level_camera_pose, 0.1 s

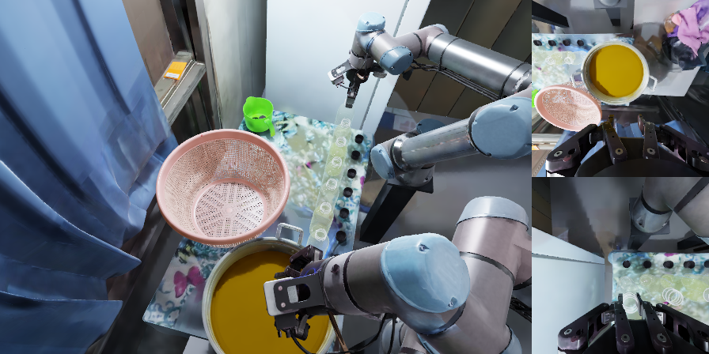R 299 849 882, 0 100 0, -29 0 -96, 27. L 19 593 146, -49 86 14, -27 0 -96, 52. Camera 1036, 0 84 55, 100 0 0
R575712471500600500471500404027 L505648287451586514473500404052

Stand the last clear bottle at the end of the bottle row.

R576716469500600500471500404000
